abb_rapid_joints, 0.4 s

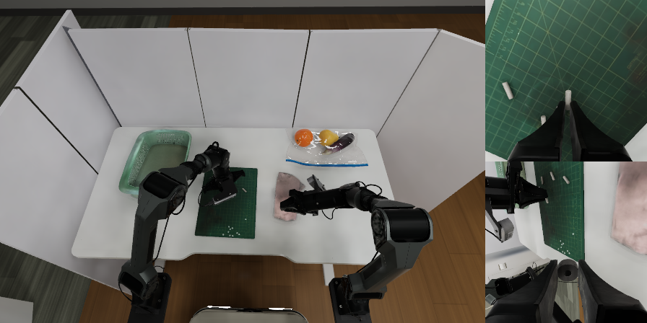R joints 1 96 -37 73 55 -47, 256 -119 120, 9 80 -60, -8 -59 -80, 21. L joints -26 126 -86 -5 56 128, 349 94 35, -7 -6 -100, -45 89 -2, 4. Camera -131 -2 993, 54 3 -84, 3 -100 -2
T_ROB_R: MoveAbsJ [0.7,95.9,-36.9,73.1,54.6,-46.7], vmax, fine, tool0;
T_ROB_R: g_MoveTo 20.9;
T_ROB_L: MoveAbsJ [-26.2,125.8,-86.2,-4.7,56.5,127.8], vmax, fine, tool0;
T_ROB_L: g_MoveTo 4.5;

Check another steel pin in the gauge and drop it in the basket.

T_ROB_R: MoveAbsJ [0.4,95.9,-37.0,72.9,54.6,-46.4], vmax, fine, tool0;
T_ROB_R: g_MoveTo 0.0;
T_ROB_L: MoveAbsJ [-29.2,121.0,-80.7,-22.4,51.2,126.9], vmax, fine, tool0;
T_ROB_L: g_MoveTo 0.0;
